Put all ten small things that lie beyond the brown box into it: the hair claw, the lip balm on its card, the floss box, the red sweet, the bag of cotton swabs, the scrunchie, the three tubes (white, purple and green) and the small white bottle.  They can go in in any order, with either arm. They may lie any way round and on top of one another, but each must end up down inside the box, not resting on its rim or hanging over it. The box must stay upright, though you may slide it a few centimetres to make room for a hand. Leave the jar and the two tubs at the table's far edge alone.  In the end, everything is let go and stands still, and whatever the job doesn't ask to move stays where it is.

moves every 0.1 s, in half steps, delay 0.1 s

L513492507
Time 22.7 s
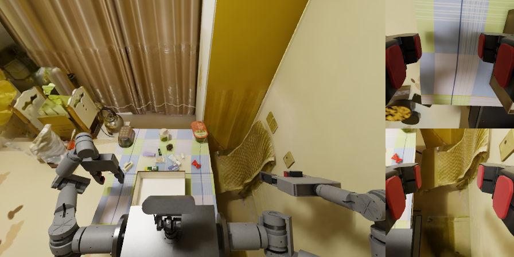C548 R615699353497582558600502503106e640653239 L380774374499600499600501503106e346711343

R504496501 L520478517
R504494501 L551462537e524440527
R504496501 L575448556504500499500e544424540
R504498501 L596452569
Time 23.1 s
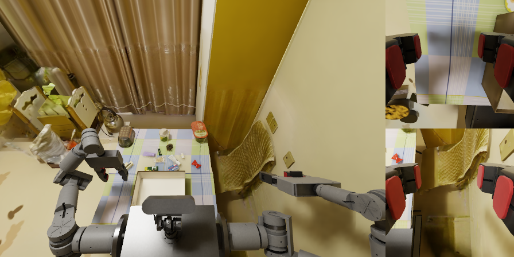C548 R615699353497582558600502503106e640653239 L388770379500600499600501503106e352705348

L611460575
R502496500 L616476582504500499500
R504496501 L620492581506502499500
R504498501 L610522579
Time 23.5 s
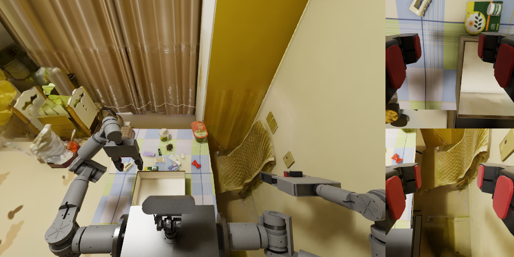C548 R615699353497582558600502503106e640653239 L412764395500600501600500503106e372695357

R501498502 L606550571
R501496502 L590568559504502499500
R504496501 L571580548e566534500
R504498501 L555570536e554532497
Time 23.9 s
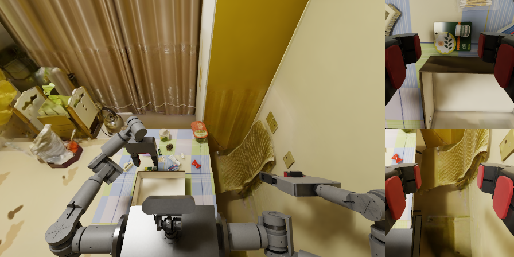C548 R615699353497582558600502503106e640653239 L433777409500600503600500502106e393696360

L534558529
R502496500 L524536520
R502496500 L511518513
R504496501 L505504505e498508500
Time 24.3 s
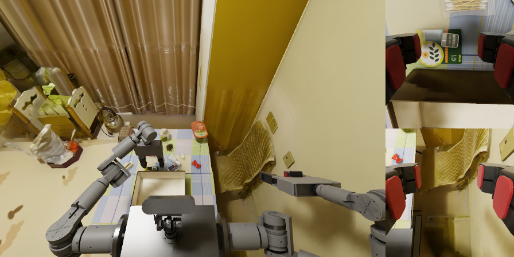C548 R615699353497582558600502503106e640653239 L440790413500600503600500502106e401701359

R504498501 L501496502e494508501
L498494501
R502496500 L500494502
R502496500 L499494504
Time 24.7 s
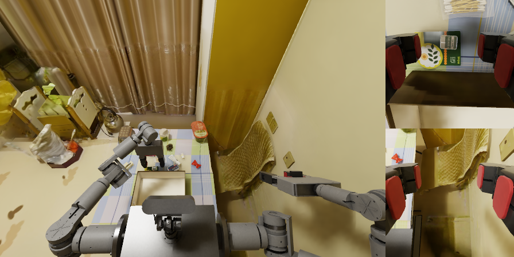C548 R615699353497582558600502503106e640653239 L440790414500600503600500502106e402701359

R502496500 L499492504
R504498501 L500492502e489502501
R504498501 L498494501e489504501
R502496500 L500494502
R502496500 L499492504
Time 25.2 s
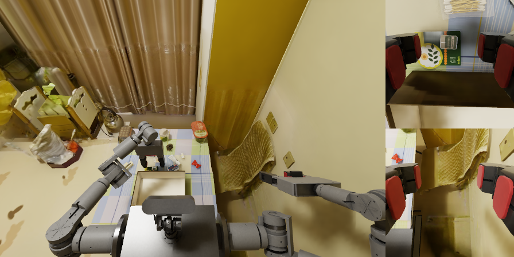C548 R615699353497582558600502503106e640653239 L440790414500600503600500502106e402701359

R504498501 L500492502
R504498501 L500492502e489502501
R502496500 L497494503
R502496500 L499506504502500499500
R504498501 L501520502
R504498501 L502528500
R501496502 L500532500
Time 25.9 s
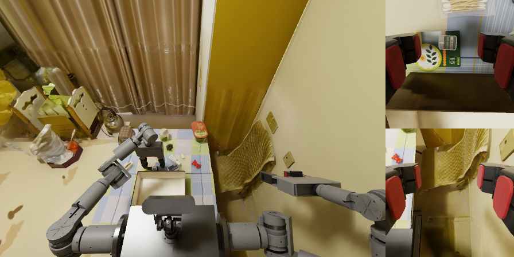C548 R615699353497582558600502503106e640653239 L441793414500600504600500501106e401704359

R501496502 L499526504
R504496501 L499520504502500499500
R504498501 L499512504e490516498
L497506503
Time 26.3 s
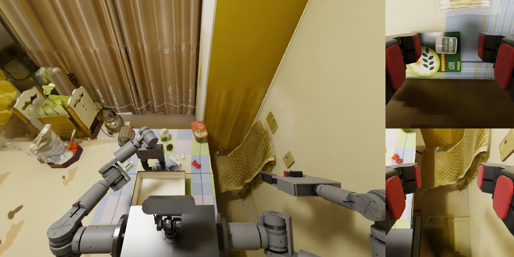C548 R615699353497582558600502503106e640653239 L441800414501600504600499501106e400708359

R502496500 L497498503
R502496500 L497494503
R504498501 L500492502
R504498501 L500492502
R502496500 L497494503
R502496500 L497494503
R504496501 L499494504
R504498501 L499494504
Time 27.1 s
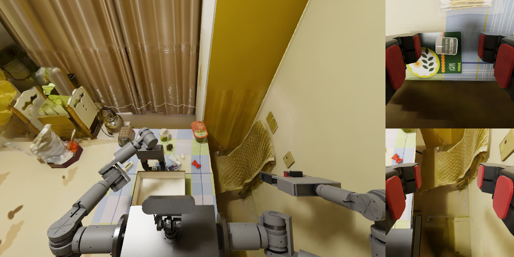C548 R615699353497582558600502503106e640653239 L441801414501600505600499501106e399710358

L500492502
R502496500 L498492501
R502496500 L497494503
R504496501 L499494504
R504496501 L499494504
L498494501500498500495
L498494501500498498495
L497494503500500498489
L497494503500500500489
L497496503500500500489
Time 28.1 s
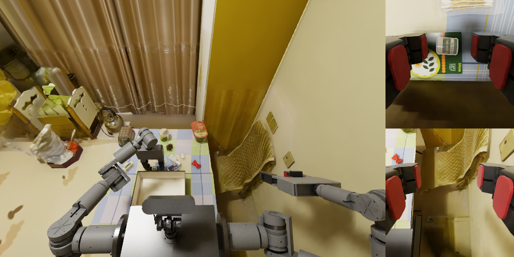C548 R615699353497582558600502503106e640653239 L440801414501600504600499502090e399710358

L498496501502500500489
L498496501502500500489
L497496503500500500489
L497496503500498498489
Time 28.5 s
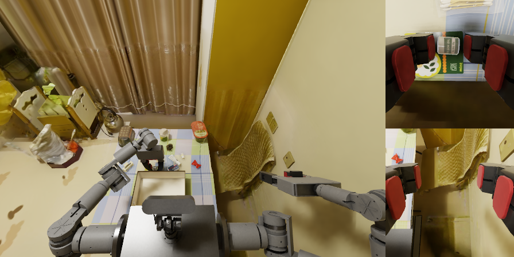C548 R615699353497582558600502503106e640653239 L441802414501600504600499501063e399711358

L500494502500498498489
L499494504500500500489
L499496504502500500489
L499494504502500500489
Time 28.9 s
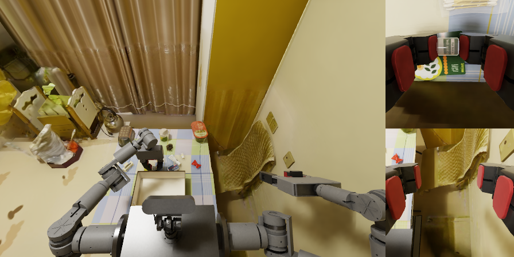C548 R615699353497582558600502503106e640653239 L440802414501600504600499501042e399711358

L497494503500500500489
L500494502500500498490
L500494502500500498495
L500494502500498500493
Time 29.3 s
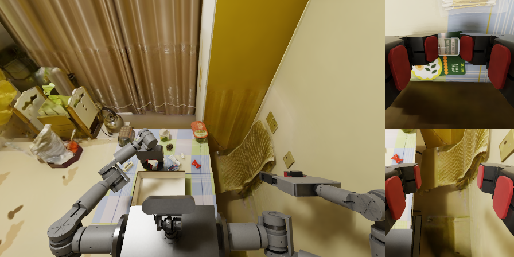C548 R615699353497582558600502503106e640653239 L440802414501600505600499501021e399711358

L499492504502498500495
L497492503
L497494503
L499494504
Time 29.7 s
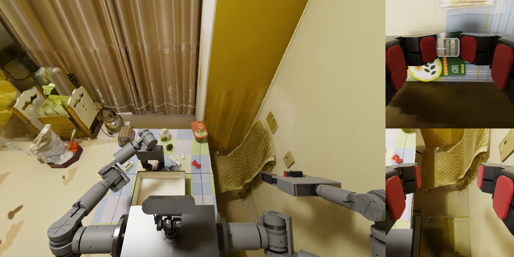C548 R615699353497582558600502503106e640653239 L441802414501600505600499501014e399711358

L500494502500500500505
L499492504
L499492504
L499492504
